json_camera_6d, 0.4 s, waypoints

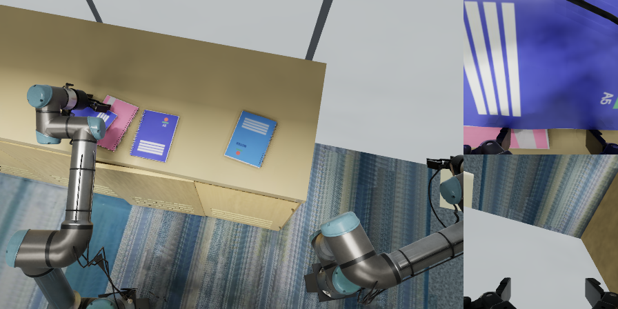R 783 20 1429, -7 -14 99, -99 9 -5, 88. L -519 -207 1500, 32 -7 94, -85 -46 26, 88. Camera 1753, 0 -35 -94
{"right": {"position": [0.783, 0.020, 1.429], "rotation": [0.081, 0.986, 0.149, -0.995, 0.090, -0.054], "gripper": 0.088}, "left": {"position": [-0.519, -0.207, 1.500], "rotation": [-0.419, 0.884, 0.208, -0.848, -0.463, 0.259], "gripper": 0.088}}

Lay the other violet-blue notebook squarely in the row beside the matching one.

{"right": {"position": [0.783, 0.020, 1.429], "rotation": [0.081, 0.986, 0.149, -0.995, 0.090, -0.054], "gripper": 0.088}, "left": {"position": [-0.534, -0.178, 1.490], "rotation": [-0.449, 0.868, 0.209, -0.830, -0.493, 0.262], "gripper": 0.087}}
